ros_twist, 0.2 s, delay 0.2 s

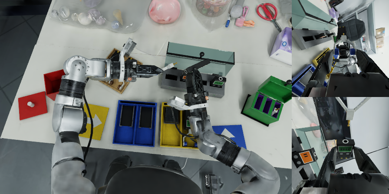R 385 -83 167, 92 28 28, -23 -20 95, 40. L 356 25 192, 21 -95 -22, -32 -28 91, 54. Camera 94 17 692, 34 5 -94, 15 -99 0

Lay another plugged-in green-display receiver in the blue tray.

right_twist: {linear: {x: 0.000, y: 0.000, z: 0.000}, angular: {x: 0.00, y: 0.00, z: 0.00}}
right_gripper: {position: 0.029}
left_twist: {linear: {x: -0.032, y: -0.018, z: -0.029}, angular: {x: -0.08, y: 0.07, z: -0.05}}
left_gripper: {position: 0.043}
